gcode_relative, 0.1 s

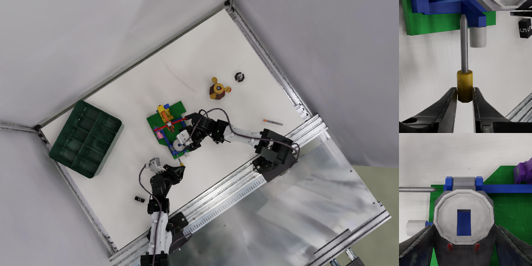R 295 14 88, 10 88 -46, 99 -11 0, 58. L 206 87 68, 43 -67 -60, -10 -70 71, 13. Camera 205 -15 1425, 6 -4 -100, -56 -83 0

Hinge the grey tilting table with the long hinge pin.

T1 G91 G1 X0.0 Y0.0 Z0.0 A0.0 B0.0 C0.0 S16.8
T2 G91 G1 X-0.3 Y0.3 Z0.0 A0.0 B0.0 C0.0 S0.0
